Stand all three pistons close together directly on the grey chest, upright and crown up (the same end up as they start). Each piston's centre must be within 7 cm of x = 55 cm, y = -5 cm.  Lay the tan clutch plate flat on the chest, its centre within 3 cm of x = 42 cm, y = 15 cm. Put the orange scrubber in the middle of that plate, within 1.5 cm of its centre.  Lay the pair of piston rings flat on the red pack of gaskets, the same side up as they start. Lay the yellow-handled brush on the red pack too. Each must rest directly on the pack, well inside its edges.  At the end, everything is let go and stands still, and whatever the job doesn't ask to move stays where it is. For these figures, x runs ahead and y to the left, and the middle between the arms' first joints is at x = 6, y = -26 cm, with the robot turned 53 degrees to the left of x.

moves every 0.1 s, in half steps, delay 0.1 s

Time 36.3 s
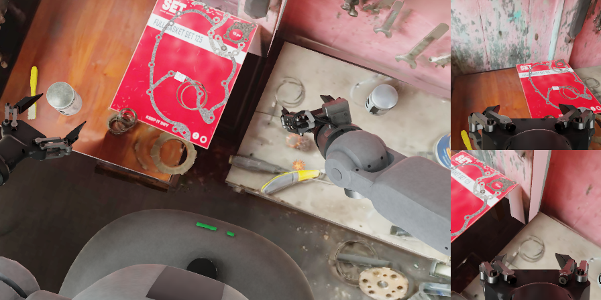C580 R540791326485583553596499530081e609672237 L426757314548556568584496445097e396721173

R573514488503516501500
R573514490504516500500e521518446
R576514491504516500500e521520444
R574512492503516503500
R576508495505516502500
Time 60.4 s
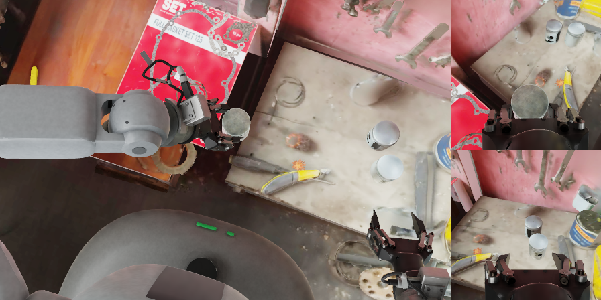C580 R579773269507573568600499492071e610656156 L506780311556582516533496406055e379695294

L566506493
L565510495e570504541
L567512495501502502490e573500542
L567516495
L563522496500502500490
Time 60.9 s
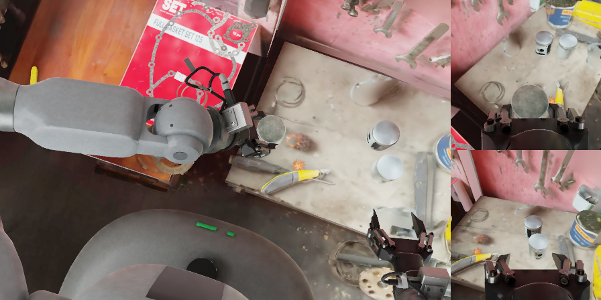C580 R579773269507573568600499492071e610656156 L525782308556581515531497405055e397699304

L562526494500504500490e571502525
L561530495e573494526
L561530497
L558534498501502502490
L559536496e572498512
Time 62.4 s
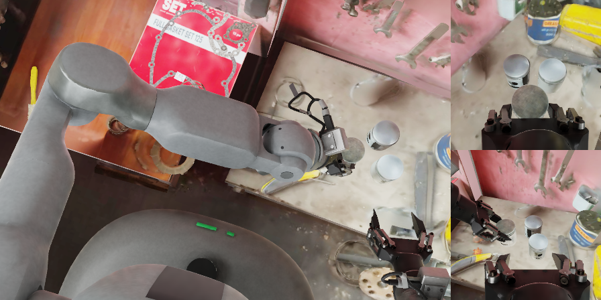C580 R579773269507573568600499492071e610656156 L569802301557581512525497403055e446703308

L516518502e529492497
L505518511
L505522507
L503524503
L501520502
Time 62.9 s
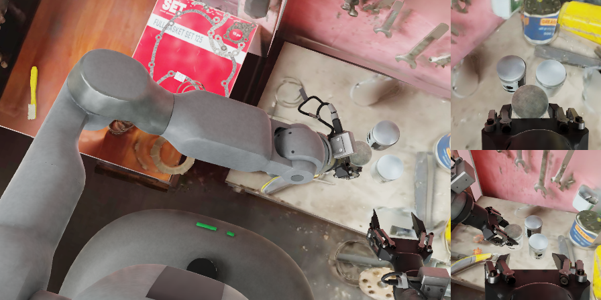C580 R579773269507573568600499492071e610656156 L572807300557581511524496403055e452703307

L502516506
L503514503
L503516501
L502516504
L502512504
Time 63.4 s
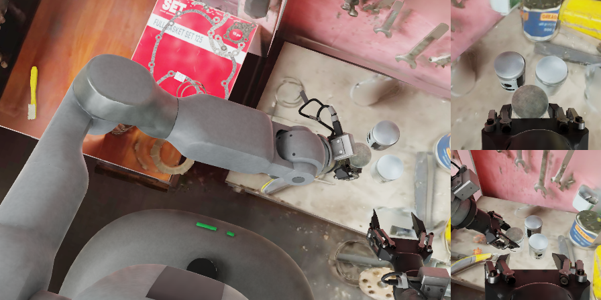C580 R579773269507573568600499492071e610656156 L573811300557581511524496403055e453705305

L500506504501500502518
L499504503501500502518
L497504503501500502516
L497502503500500500505
L497502503
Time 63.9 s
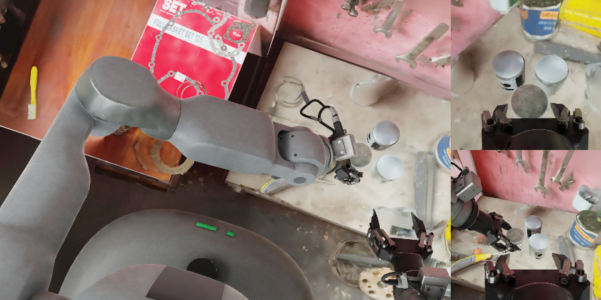C580 R579773269507573568600499492071e610656156 L574812300557581511524496403071e454705305

L497502503
L497502503
L497502503
L499502503
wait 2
L492474501
L487446499
L481428497
L477428492501498497500
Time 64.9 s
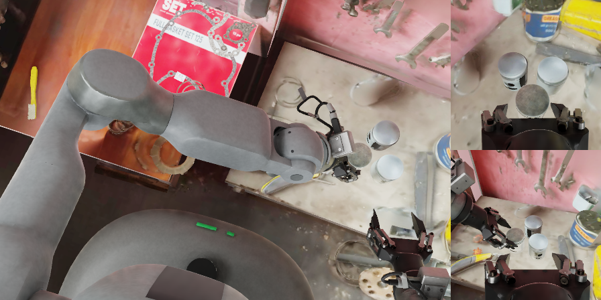C580 R579773269507573568600499492071e610656156 L571806300557582511524497403072e450703307

L457446494500492500500
L444460495500490500500
L436474498500488500500
L435480498499486498500
L434484497497484499500e445490507
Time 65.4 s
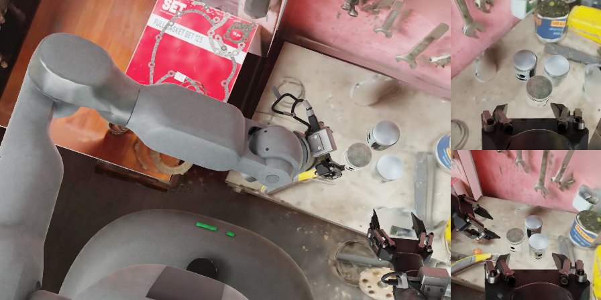C580 R579773269507573568600499492071e610656156 L558795302555581518533498406072e438699311

L432488497497484499500e447488507
L431486500500486500494
L428488499500486500494
L430488498500486500494
L429490496498486501500
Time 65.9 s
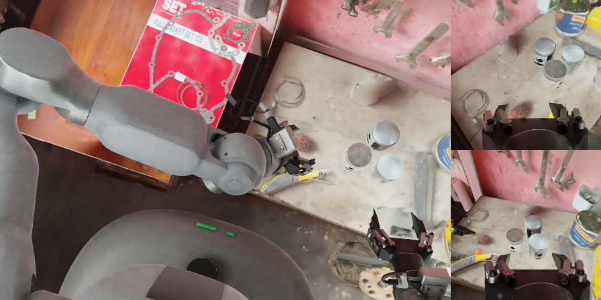C580 R579773269507573568600499492071e610656156 L541792303553581525547497412067e423697311

L430490498498484501500
L428490499500484500500
L430492498500484500500e433510479
L428494499498486501500e432512476
L431492500497486499495
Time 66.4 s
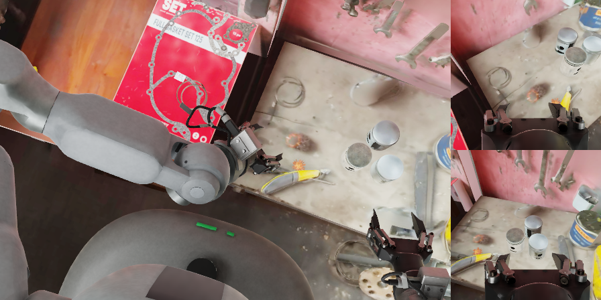C580 R579773269507573568600499492071e610656156 L522790304548581533559498419065e408697308

L431490504499484498495
L432494502500484500495
L429496501500484500500
L429496501500484500500e439502466
L426498500500484500500e437500463
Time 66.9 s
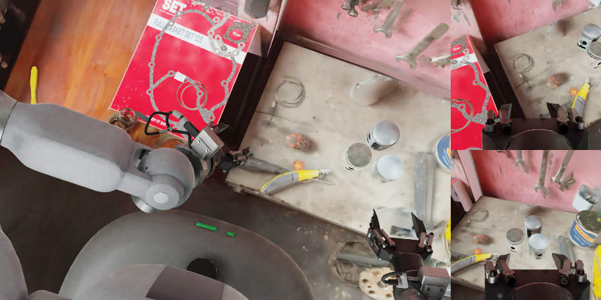C580 R579773269507573568600499492071e610656156 L505788306543581539570497429059e393696303

L432496502500484500500
L431496504500484500500
L430496503500484500495
L427498501498484501495
L429498501498484501495e443486456
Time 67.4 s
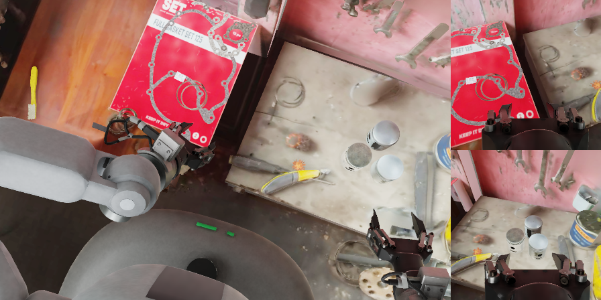C580 R579773269507573568600499492071e610656156 L487788308537581546580497440057e379693294

L430498503500484500500e444486452
L430496503500484500500
L431494504500484500500
L431494504499484498500
L430498503499486498500
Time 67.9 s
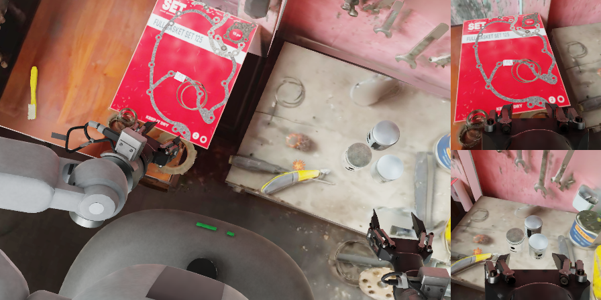C580 R579773269507573568600499492071e610656156 L469787309530581551588497452054e366688284

L428498503498484501495
L427498501498484501495
L430498503500484500494
L427498501501484502500
L430498503500484500500
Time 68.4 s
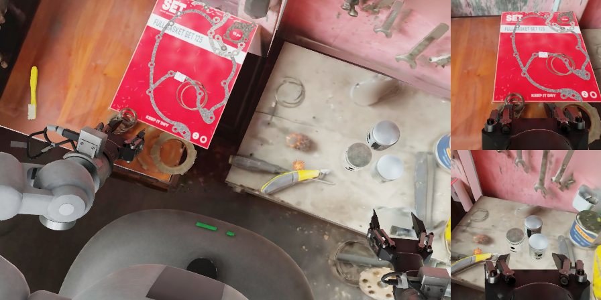C580 R579773269507573568600499492071e610656156 L450786311523581554594497465048e357678274

L430498503498484501500
L428498503498484501500
L430498503500484500500
L425500502500484500495
L426500504498484501495
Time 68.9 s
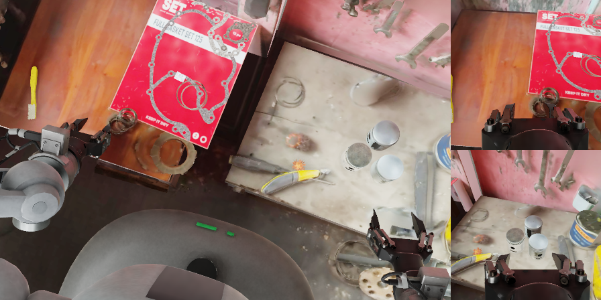C580 R579773269507573568600499492071e610656156 L433785312515581557598496479046e351668264

L422500506499482503495
L425498507501484502500
L426500504500484500500
L424500505500482500500
L454500504498490501500e501472491
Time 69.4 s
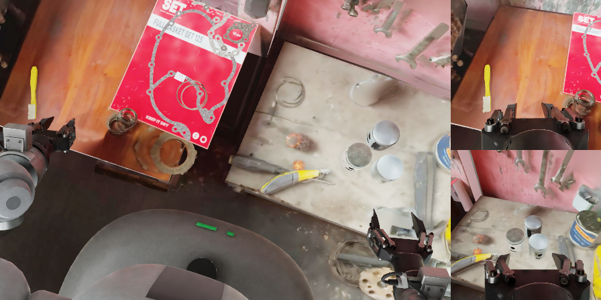C580 R579773269507573568600499492071e610656156 L415784314507581559600496493041e348659254

L458500502499492503500e501474497
L458496508502490499500
L450498505500490500500
L471500503
L477502501499494503495
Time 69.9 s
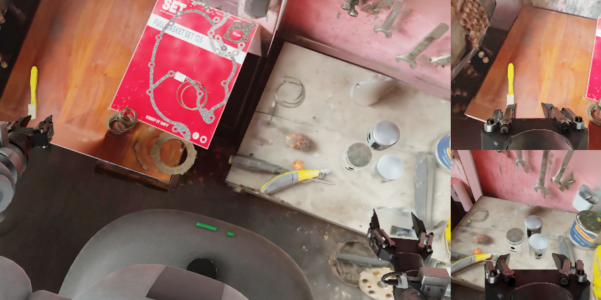C580 R579773269507573568600499492071e610656156 L405784315503581559600496501041e347653251

L478500500500494500495
L475500502500494500500
L477500501
L481500501501496502500
L483500500
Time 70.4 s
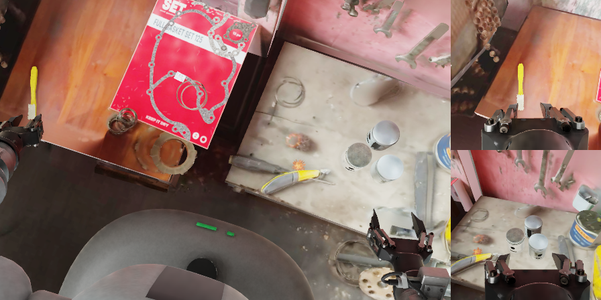C580 R579773269507573568600499492071e610656156 L401784315500581559600496505037e347651250

L485502500498496501500
L483502500
L486498503
L493498503
L497500503
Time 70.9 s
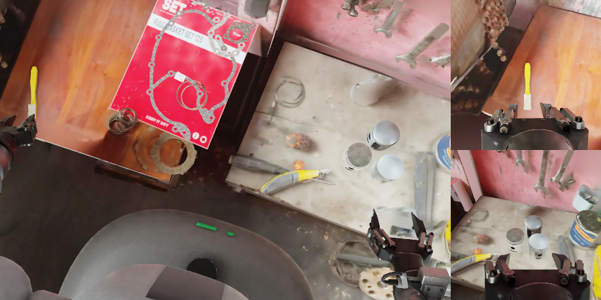C580 R579773269507573568600499492071e610656156 L397784315498581558600497507037e347650248

hold
hold
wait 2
L502498510
L500498517
L499498520502502499500
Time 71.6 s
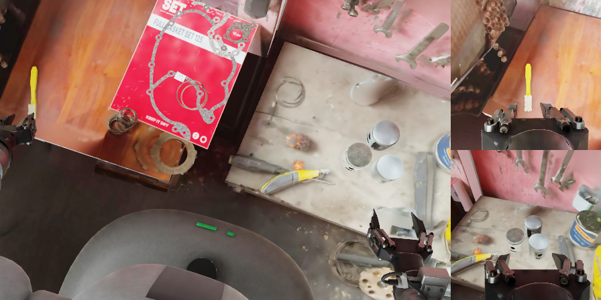C580 R579773269507573568600499492071e610656156 L397784316498581558600497507037e347650248

L498500516
L497500514500504500500
L499500513
L497498514
L497500510
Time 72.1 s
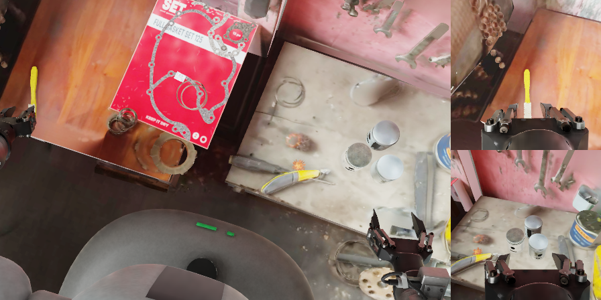C580 R579773269507573568600499492071e610656156 L396784320500581558600496505037e347651249

L500500506
hold
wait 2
L498522516500502500500
L498546531
L493556537
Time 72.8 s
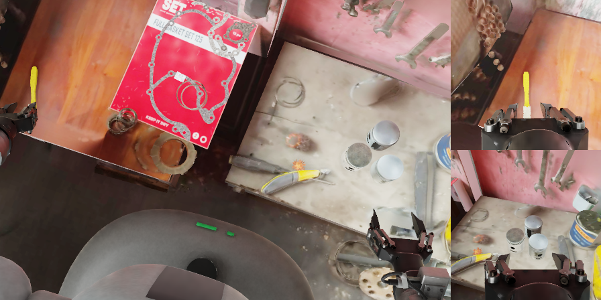C580 R579773269507573568600499492071e610656156 L397787323501581558600496504037e347653251

L491556536
L491542525
L492530516
L494520507
L495514504
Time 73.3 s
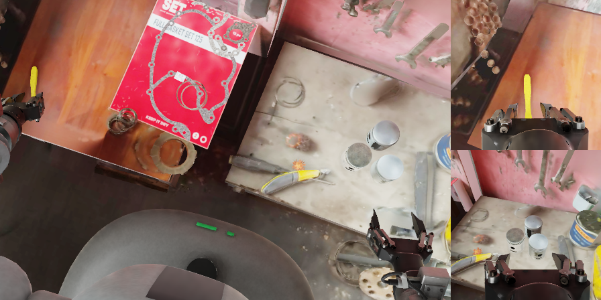C580 R579773269507573568600499492071e610656156 L396797330501581559600496504037e348662258

L496508500499502503463
L498504496501502502463
L498502496500500500475
L498504494498500501490
L498504494498500501490
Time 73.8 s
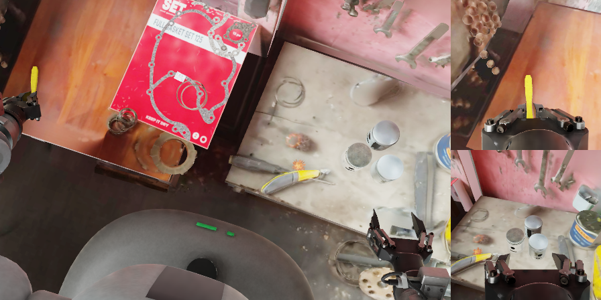C580 R579773269507573568600499492071e610656156 L396798331501581559600497504011e349662258

L498502494498500501490
L498462494
L498422494
L503438503
L509478501
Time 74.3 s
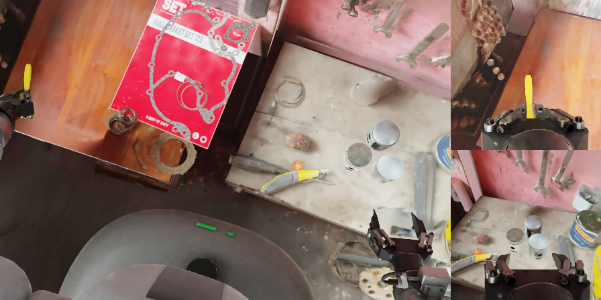C580 R579773269507573568600499492071e610656156 L395789331500581558600497504011e348658254

L502500495
L500500496
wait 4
L527500502500504500490
L555500508500510500490
L579498513501514497490
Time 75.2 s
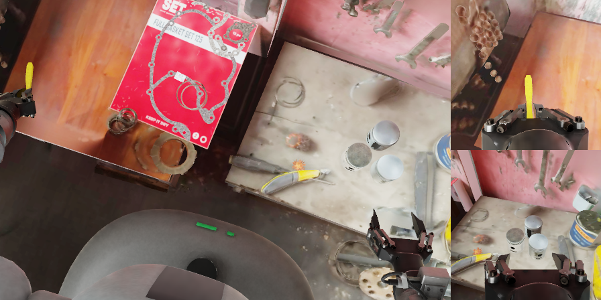C580 R579773269507573568600499492071e610656156 L399788330501581558600498502011e348658254

L576496517502512499490
L575496515500512500490
L577496514501512497490
L575496515501512497490
L574498513500514500490
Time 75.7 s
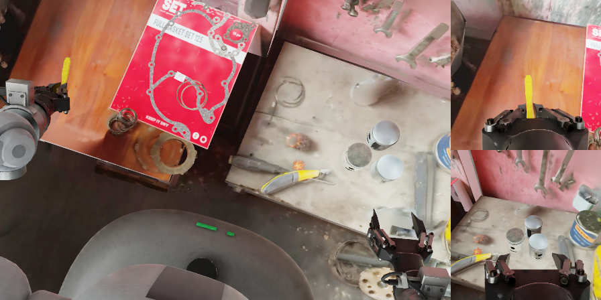C580 R579773269507573568600499492071e610656156 L417788333507581558600497491011e350666261

L575494515502514499490
L575494515502512499490
L572496514500512500490
L575496515502512499490
L570496517502512499490
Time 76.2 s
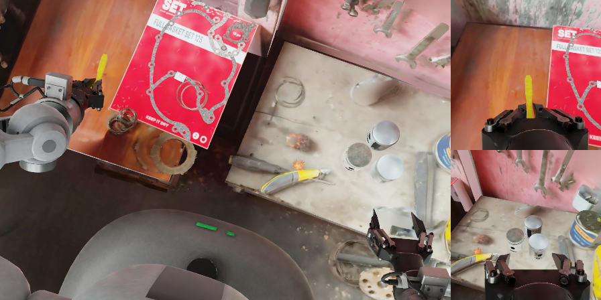C580 R579773269507573568600499492071e610656156 L435788336514581556598497480011e354675270

L571496516500512500490e522548523
L570496519500512500490e524550523
L571498516501510497490
L569498515502510499490
L569496515502512499490
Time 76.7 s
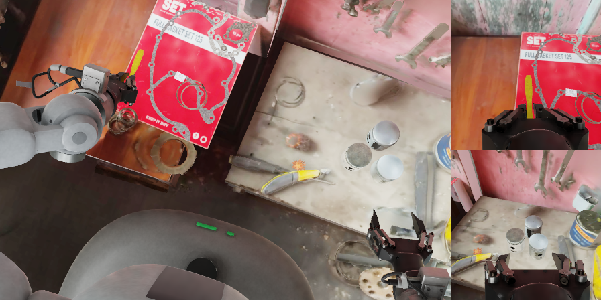C580 R579773269507573568600499492071e610656156 L452787339520581555595497470011e360686277

L544496512502508499490
L533508512500504500490
L535516512500506500490
L539516510500506500490
L519522505e514528503
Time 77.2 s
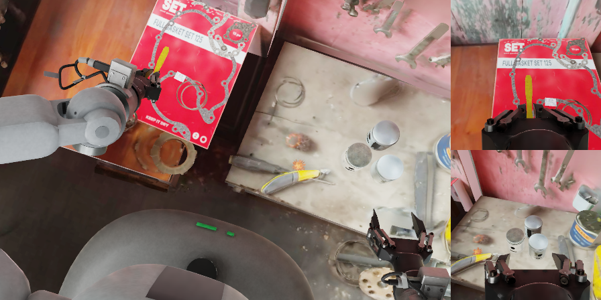C580 R579773269507573568600499492071e610656156 L464789341524581553593497464011e366692282

L508524503e507524497
L499524503
L502518504
L503516501
L502516499
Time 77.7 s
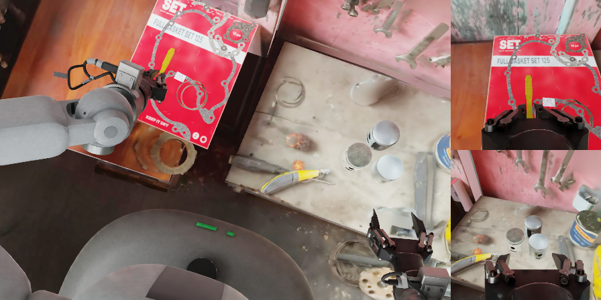C580 R579773269507573568600499492071e610656156 L465793342524581553593497463011e368696282

L502516499
L502516499
L502512499
L502508499500502500520
L502504499500502500520
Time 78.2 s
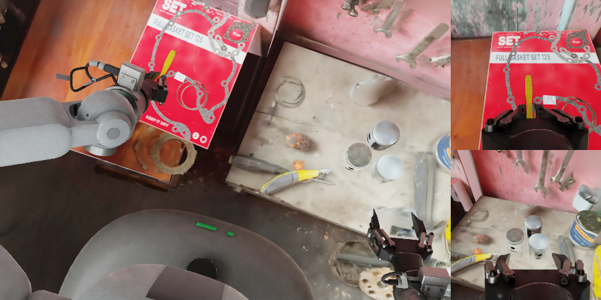C580 R579773269507573568600499492071e610656156 L466796342524581553593497463012e369698283

L501504497500500500517
L500502500500500500505
L500502500
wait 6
L500474489
L498446479
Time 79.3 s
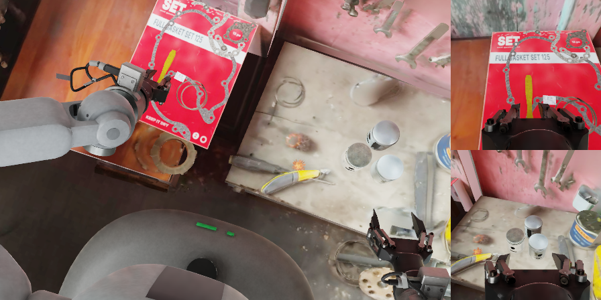C580 R579773269507573568600499492071e610656156 L465796341524581553593497463030e369697282

L502440462497498499509
L508452449497494499509
L512472435496494500516
L516484427494494500511
L515492425494492500517e510532492
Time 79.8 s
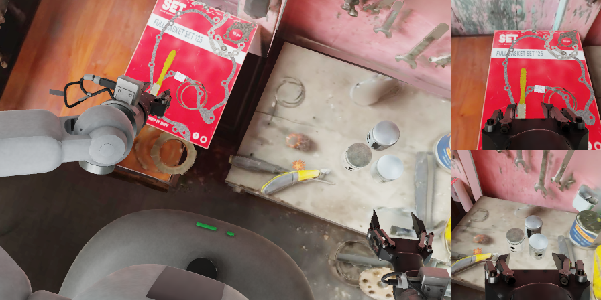C580 R579773269507573568600499492071e610656156 L465787332521583552594497466041e366695281

L516494422494492500512e511536491
L516492427494492500518
L516490429494494500512
L515494425494494500517
L513496421492492501512
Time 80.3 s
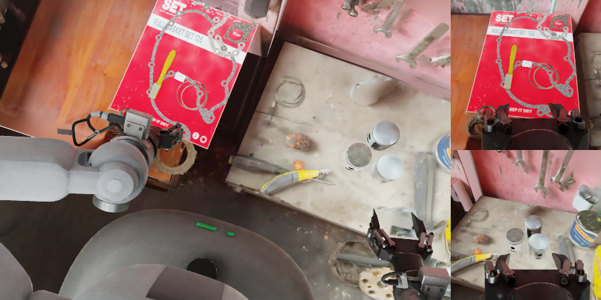C580 R579773269507573568600499492071e610656156 L468785312515586549597498474067e370703280

L515496429494494500517
L513496441495494498512
L508496451496496500508
L506496472
L505496476497498499510
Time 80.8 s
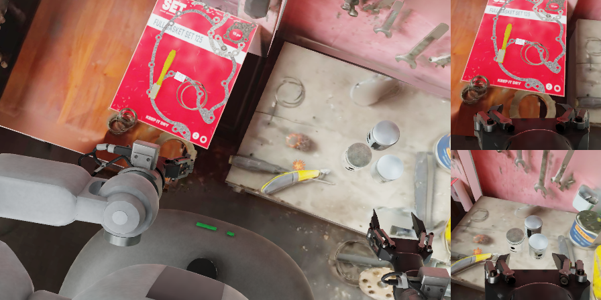C580 R579773269507573568600499492071e610656156 L470785298512588546598497479086e375709280

L502498478498496501510
L503498475498498501507
L503496481
L502496484498498501500
L503498486
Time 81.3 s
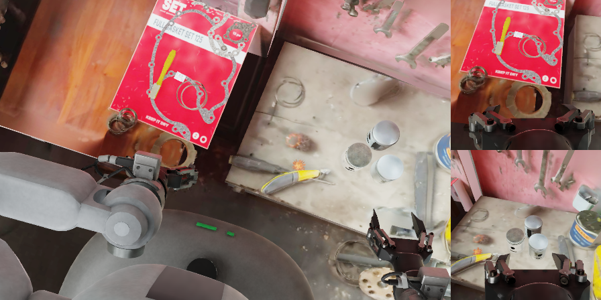C580 R579773269507573568600499492071e610656156 L471784293511589545598497481096e378708285

L502496488
L500498485
L502498488498500501500
L500498494
hold
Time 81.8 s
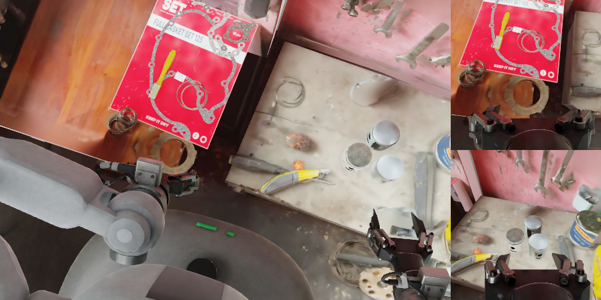C580 R579773269507573568600499492071e610656156 L472784290511589544598497482096e384701294

hold
hold
L500520511
L503540523
L499554530
L499554530501498502500
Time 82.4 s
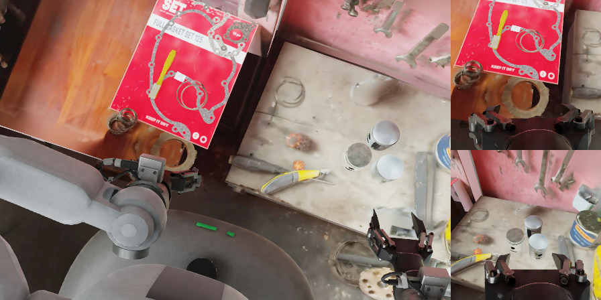C580 R579773269507573568600499492071e610656156 L472789292511589544598496482096e384701295

L499546524e509502507
L501538519e510498509
L502526514
L500518511
L500510504
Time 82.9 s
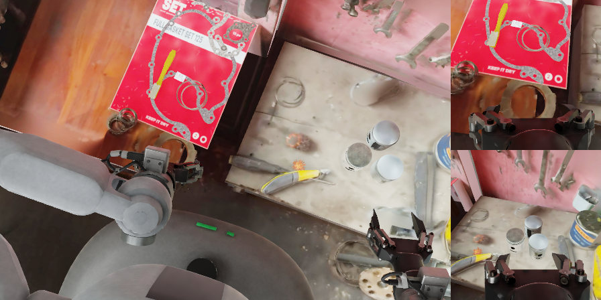C580 R579773269507573568600499492071e610656156 L473798297510589544598497483096e385702295

L501508502
L502504499499500498460
L502504499499500498460e505494507
L499502498498498501460e505494507
L500502500498500501460
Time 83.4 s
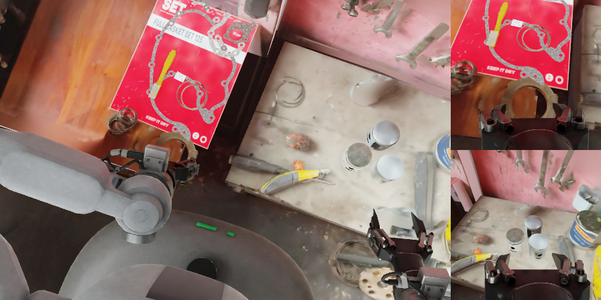C580 R579773269507573568600499492071e610656156 L473799298511589544599496483077e385702296

L500502500500500500460
L500502500500500500460
L495500489
L491500478
L493460477
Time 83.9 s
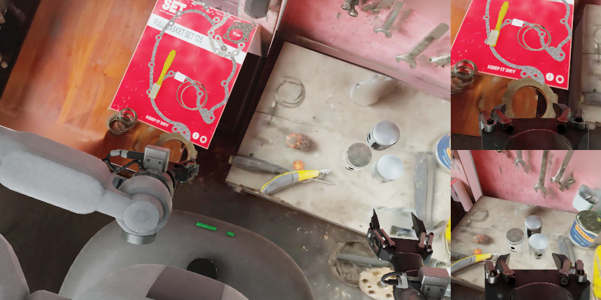C580 R579773269507573568600499492071e610656156 L472799297510589544599497484077e386701296

L495420487
L508434499
L508474499
hold
hold
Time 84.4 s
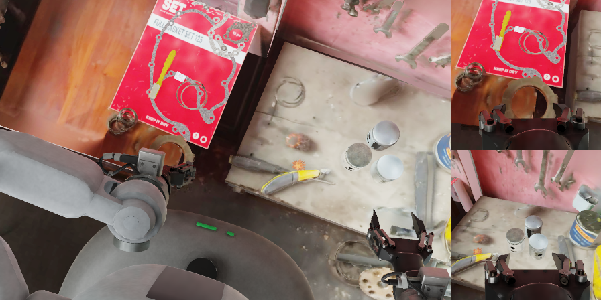C580 R579773269507573568600499492071e610656156 L471789294510589544599497484077e385699297

hold
L526500515
L551500529500504500490
L566498545
L563500544502502499490
L563500544502502499490
L561500544502502499490e558494531
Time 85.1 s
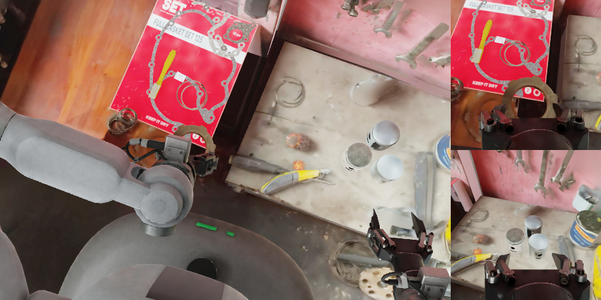C580 R579773269507573568600499492071e610656156 L484789300511590543598497481077e395701301

L563500544502502499490e558488531
L563502544503504501490
L562504542
L563500544502502499490
L563498544e554486521
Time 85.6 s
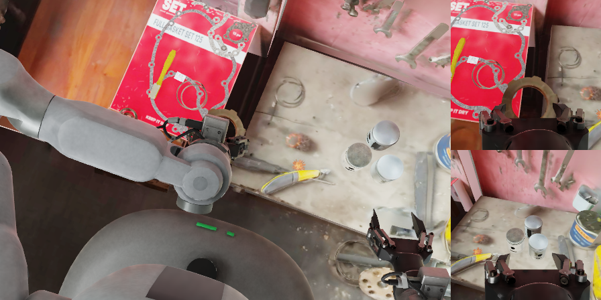C580 R579773269507573568600499492071e610656156 L499790309512590543597497477077e409700307

L563500544500502500490e554480521
L562500546502504499490
L560502542
L562500542500502500490
L565500543e557484512
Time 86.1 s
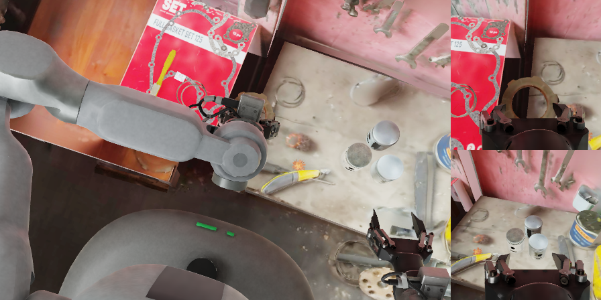C580 R579773269507573568600499492071e610656156 L515790318514590542597497474077e422699311

L562502546502502499490e554484511
L559506545
L552520544500504500490
L551528546
L538542545502502499490
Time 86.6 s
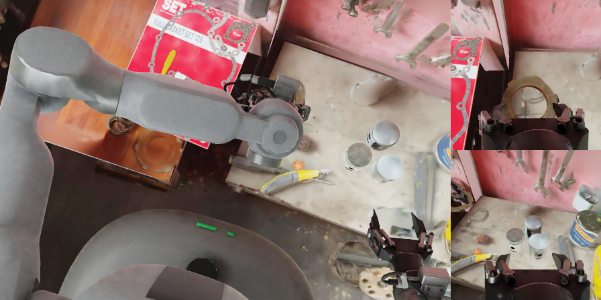C580 R579773269507573568600499492071e610656156 L530792328516589542595497470077e435698312

L530554537
L513566532501502502490
L508568529499504503490
L499544518
L500538515e504532483
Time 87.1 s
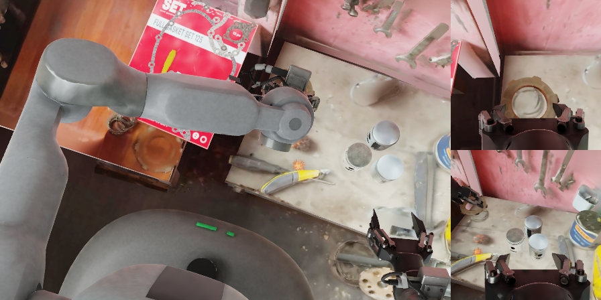C580 R579773269507573568600499492071e610656156 L536806335517590541594497467077e442702309

L505540513e505536481
L503548507
L502524510
L500520506
L502522504
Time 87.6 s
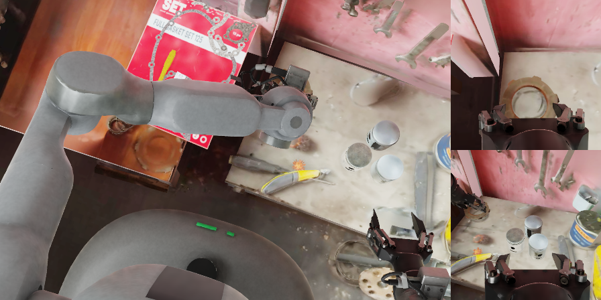C580 R579773269507573568600499492071e610656156 L537814338517589541595497468077e443708306

L500526500
L499520503e497520488
L499516503502502499490e495520489
L500514500
L499514503
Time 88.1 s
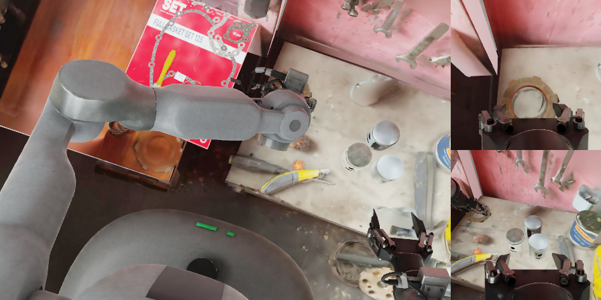C580 R579773269507573568600499492071e610656156 L537818338518589541594497466077e444711304

L500514504
L501512502
L500508500500500500521
L500504500500500500521
L502502499500500500519
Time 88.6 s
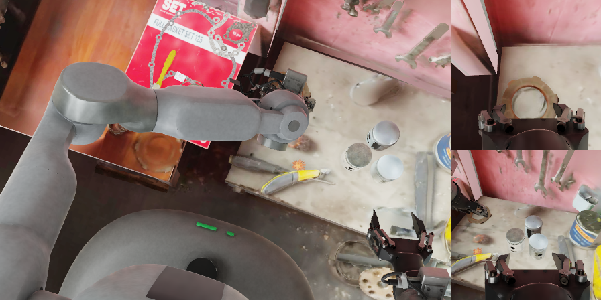C580 R579773269507573568600499492071e610656156 L537820338518589542594497467084e444712303

L502502499500500500506
hold
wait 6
L497472493
L495444483498498501500
L503438464494494500493
